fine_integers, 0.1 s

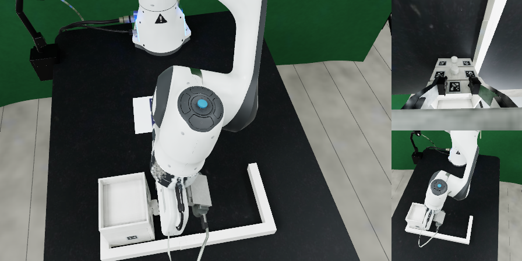R 570 -70 125, 2 -27 -96, 100 -2 2, 35. Camera 853 -56 776, -54 11 -83, 19 98 0
56969,-6983,12467,20953,20373,-2644,3517

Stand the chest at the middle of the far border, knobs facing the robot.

53585,-10136,17533,21972,21425,-1146,3612
